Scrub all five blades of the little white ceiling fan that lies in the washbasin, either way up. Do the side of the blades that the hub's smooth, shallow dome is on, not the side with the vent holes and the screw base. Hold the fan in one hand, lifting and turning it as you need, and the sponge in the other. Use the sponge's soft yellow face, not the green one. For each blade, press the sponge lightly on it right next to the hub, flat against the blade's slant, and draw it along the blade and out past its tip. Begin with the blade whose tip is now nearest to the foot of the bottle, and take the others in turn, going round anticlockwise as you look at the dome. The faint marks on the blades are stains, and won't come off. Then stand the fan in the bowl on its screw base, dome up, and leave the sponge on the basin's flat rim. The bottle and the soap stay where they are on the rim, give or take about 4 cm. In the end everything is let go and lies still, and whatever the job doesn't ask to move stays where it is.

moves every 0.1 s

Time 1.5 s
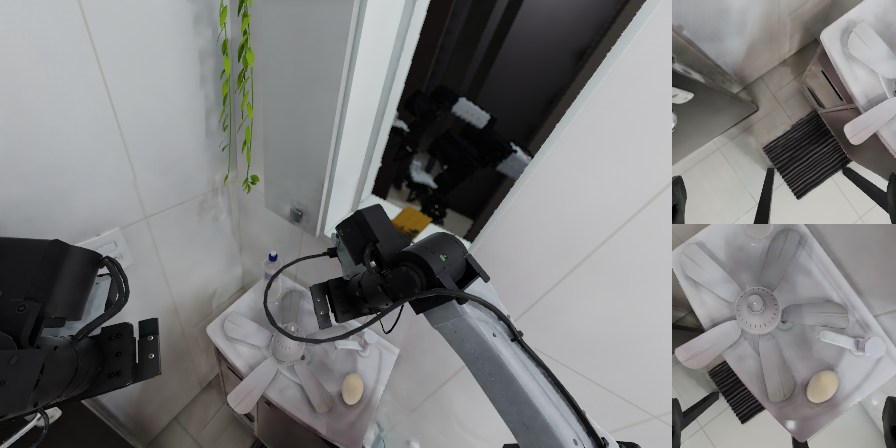C538 R518604324483589542592499540098 L439604292483589543592499539098

R488509503502492502500 L509502506505501494500
R476517507503484503500 L519503512510502487500
R477515506503485503500 L518501511511502488500
R474514506505482505500 L521497511514503486500
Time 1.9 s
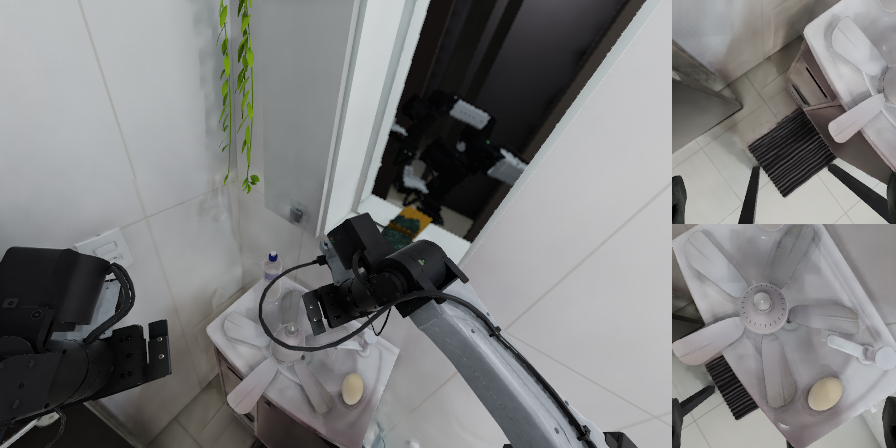C538 R515611326480590540588498548098 L442608294491589545592490538098

R471518507507480506500 L522495512516503484500
R472522505506480505500 L522497511515503484500
R471522505507479506500 L521497513515504483500
R470520507509478507500 L521496515516504482500
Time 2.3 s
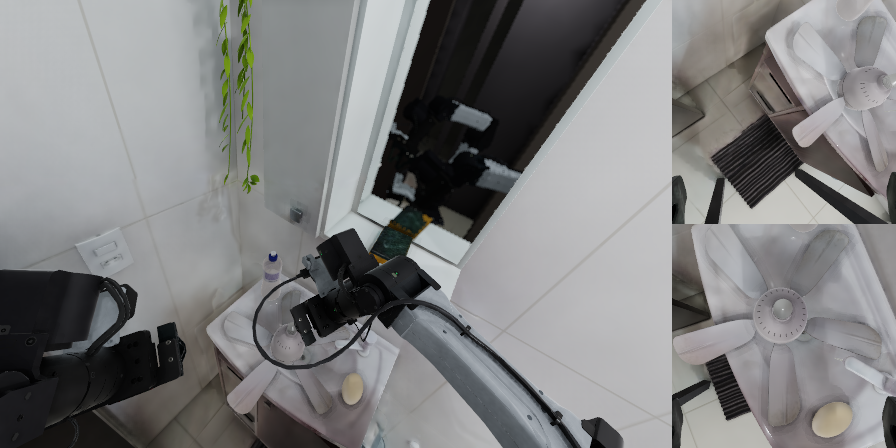C538 R509621327474589537580499560098 L447610295503585553591476534098

R472522507509478507500 L520496515515504483500
R473523508509478508500 L519495515516505482500
R475524510509478509500 L518493516516505482500
R478519510509481508500 L515492514515505484500
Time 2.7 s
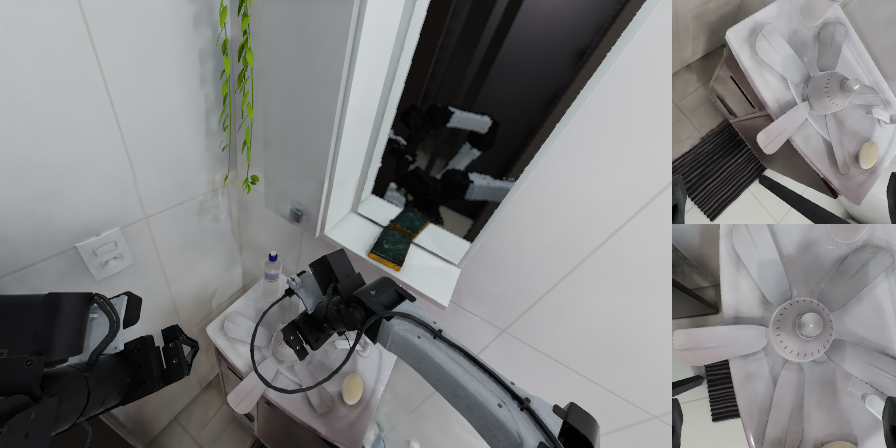C538 R503633328465588533566499575098 L451614298518578560586458529098

R481522512509480508500 L516490514515505483500
R483525514508480508500 L516490514516505483500
R486526513506482507500 L514490511515504484500
R488530513505481506500 L513490510514504484500
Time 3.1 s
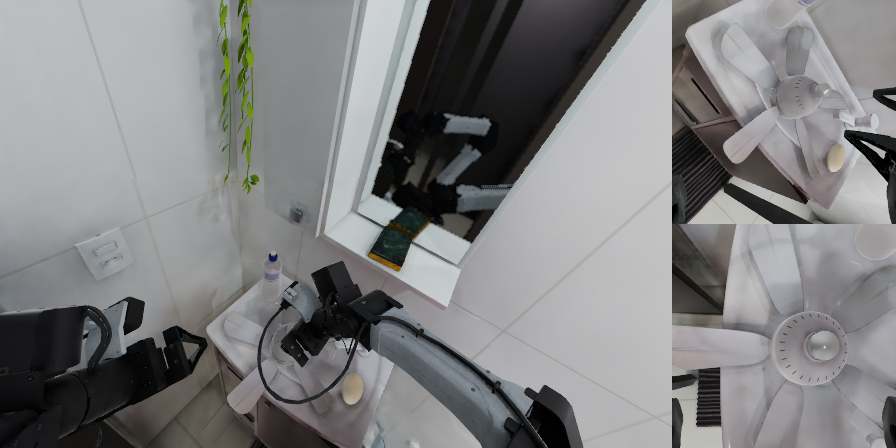C538 R501645331455585529552499585098 L455617301532569566578442523098

R490530514504481506500 L512491510514504484500
R493527512504482506500 L510491509513504486500
R496529514503482506500 L510492508513504485500
R497526514503482507500 L509490508513504485500
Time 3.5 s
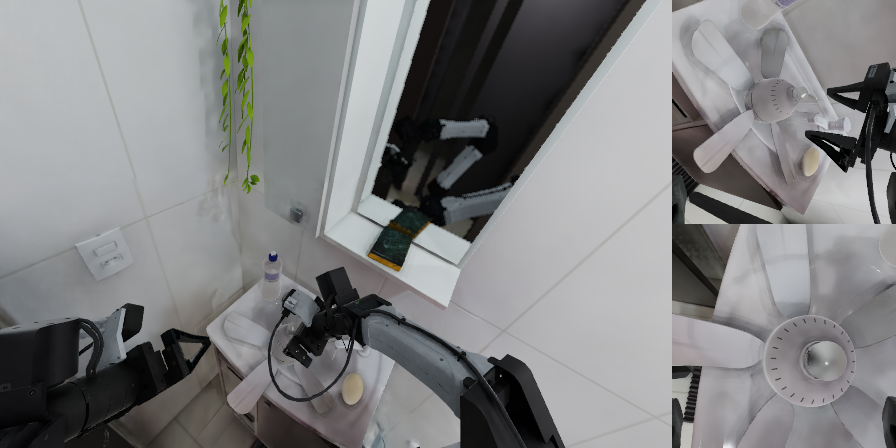C538 R501656335450584522539499592098 L456620303541559569569430519098

R498525514502483507500 L509491506513504486500
R499522511502485506500 L508490505512504489500
R499516508502487506500 L507488504511504491500
R499513506501489506500 L505486503510504493500
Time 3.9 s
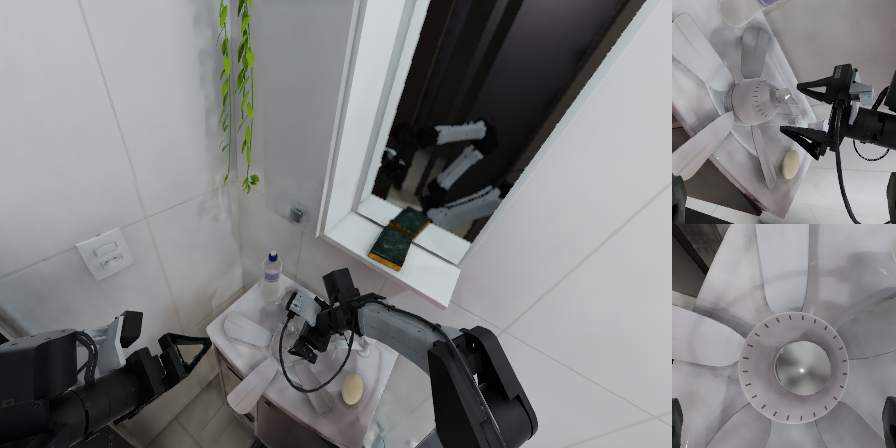C538 R502663339445582517529500596098 L457622304548551571561422515098

R500511504500491505500 L504487502509503494500
R500509503500493505500 L504489501508503495500
R499506502500494504500 L504491500507503496500
R499505502499494504500 L504490500507503496500
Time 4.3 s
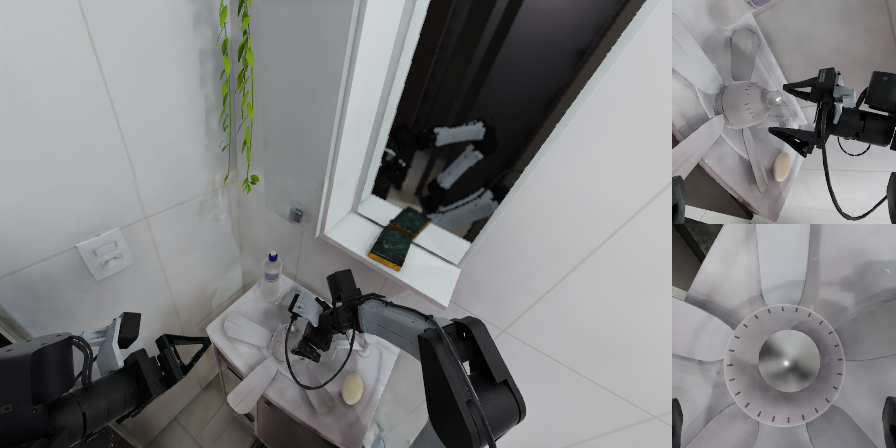C538 R503667341443581514524500597098 L457623304550547573558419512098

R499506502499495504500 L503491500507503497500
R500506503499495504500 L503492500506503497500
R498503503499496504500 L503491500506502497500
R497500503499497504500 L503491500505502498500
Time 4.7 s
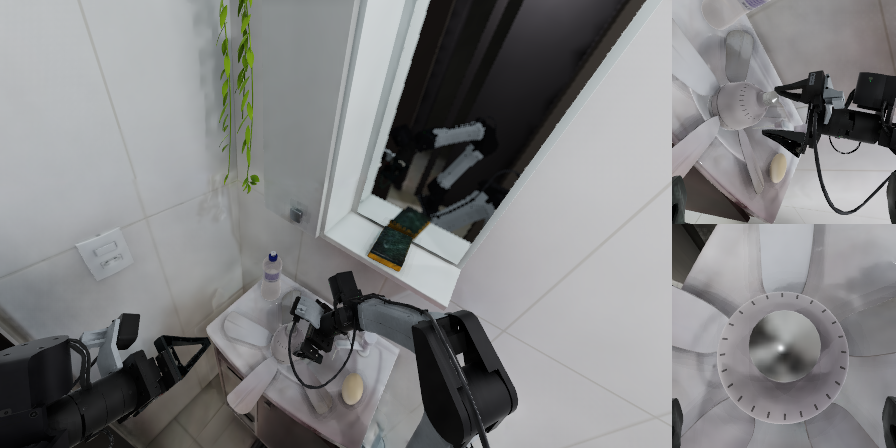C538 R505670341443581512522501598098 L457623304552544573556418510098

R496498502500497504500 L503491499504502498500
R496495503500498504500 L503490499504502499500
R496495503500498504500 L503490499504502499500
R496495502500498504500 L503491499504502499500
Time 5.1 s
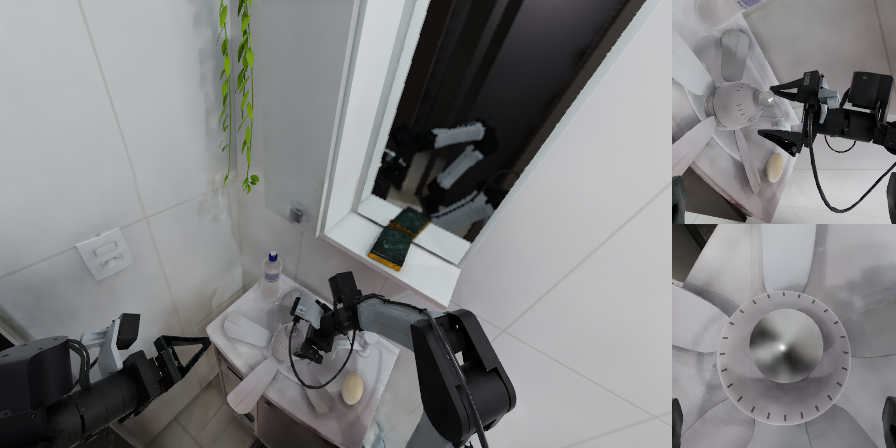C538 R505670341442581511521501598098 L458622304553543573556417508098

R496495502500498504500 L502493500503501499500
R496496502500499503500 L501496500
R497497502
R498499501
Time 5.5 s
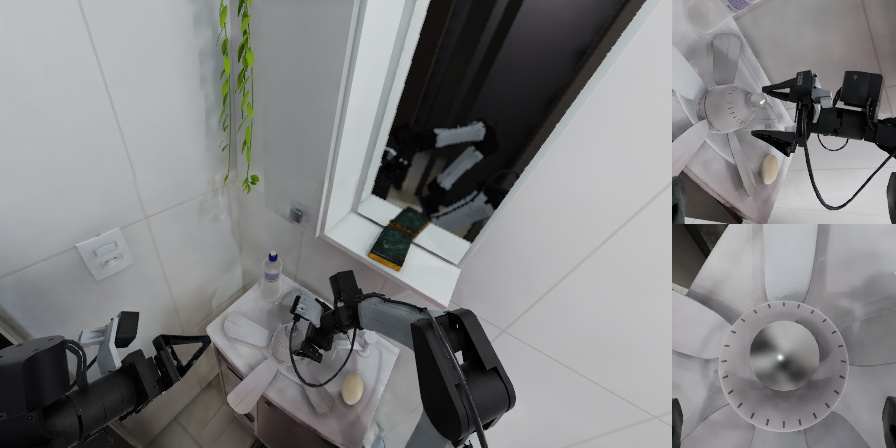C538 R504669341440579511519502598098 L458620304554541574555417506098

hold
hold
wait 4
R495507506501502499500
R489513511502503499500
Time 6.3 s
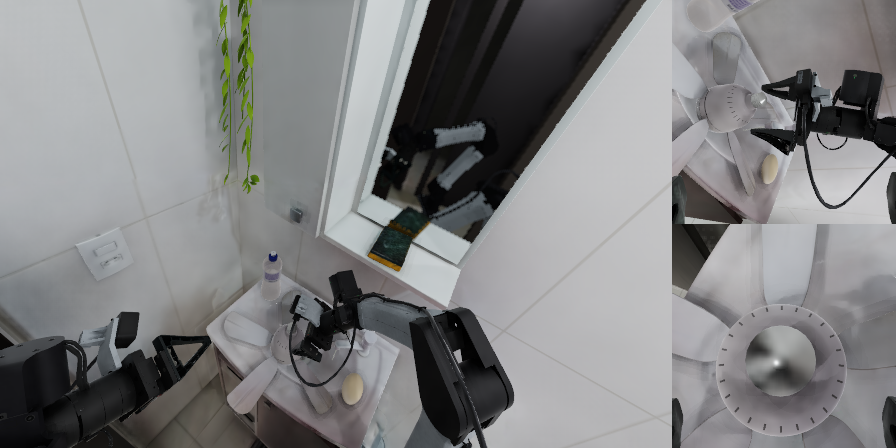C538 R503670342439579511520501598098 L458621304554541574555417506098

R489513511503503499500
R489513508502502499500
R488511504
R488514502
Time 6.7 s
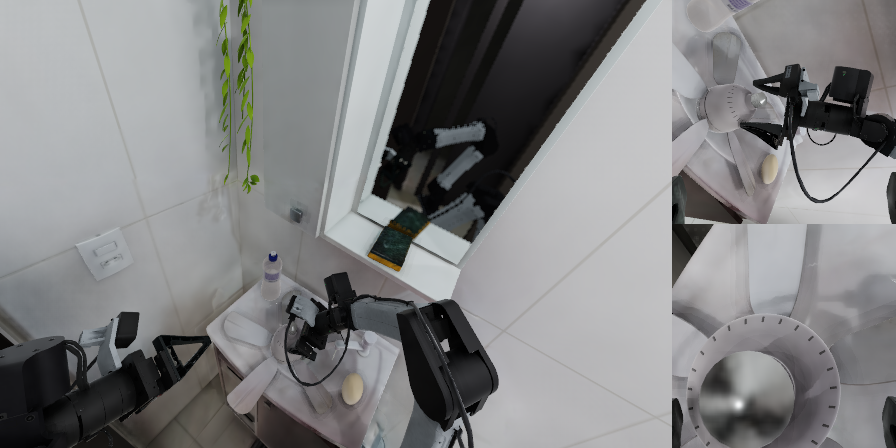C538 R500674345439578513520500598098 L458621304554541574555417506098

R490512500
R492510500
R494509499500501498500
R494511498
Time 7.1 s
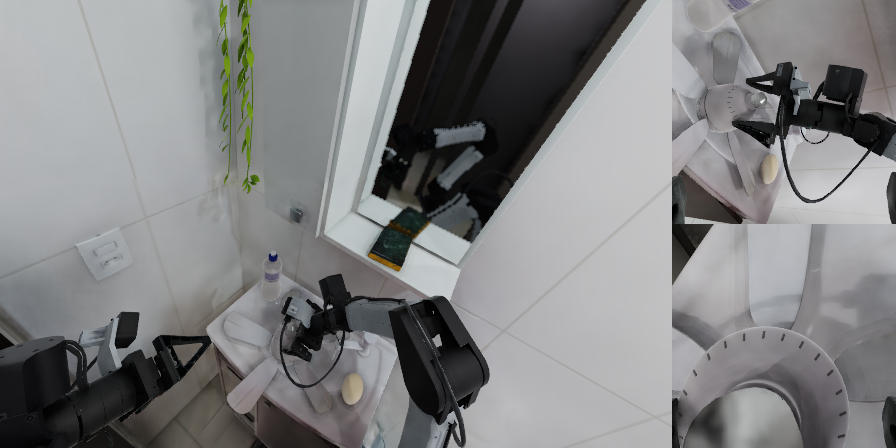C538 R498676345438578512520500598098 L458621304554541574555417506098

R494512498
R495510498
R497508497499501497500
R499507495498500497500
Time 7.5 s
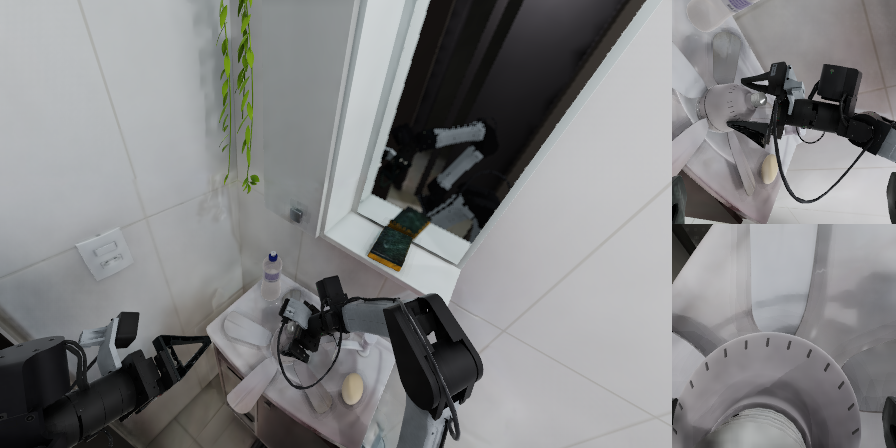C538 R496678345438578512519501598098 L458621304554541574555417506098

R500506495498500497500
R500505495499500497500
R500504495499500497500
R500504495499500497500
R500504496499500497500
R500504495499500497500
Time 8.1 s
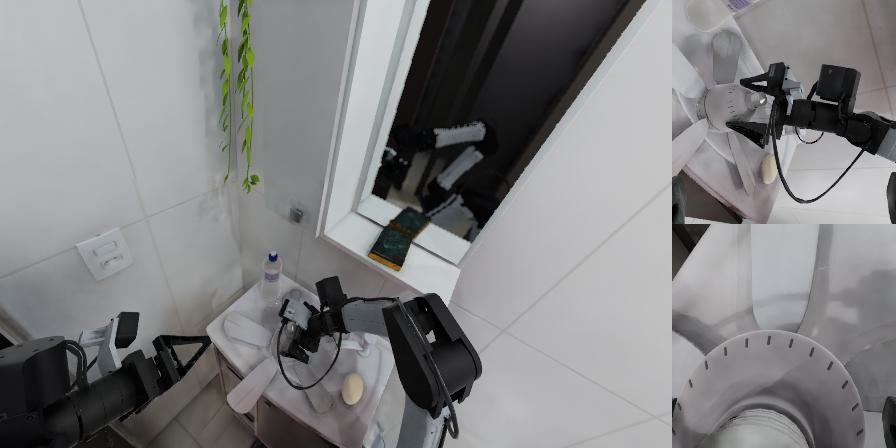C538 R496678344439578511519501598098 L458621304554541574555417506098

R500504496
R501503496
R502503497
R502502498
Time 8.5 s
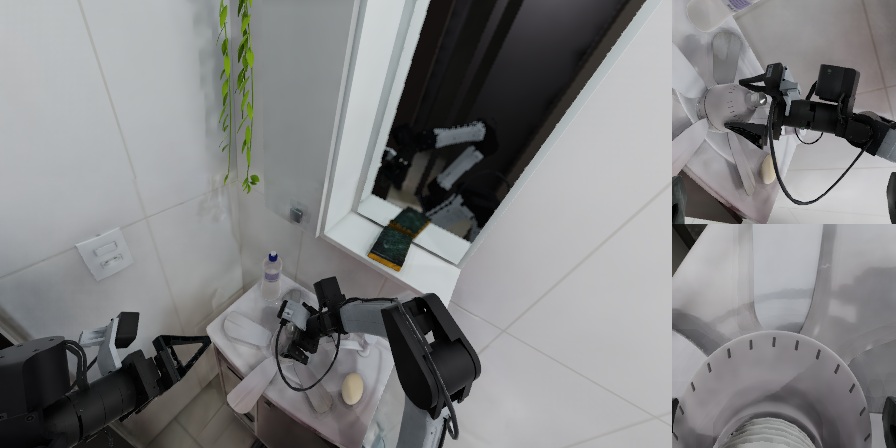C538 R496679344440579511519500598098 L458621304554541574555417506098

R501502498
R501501498
hold
hold
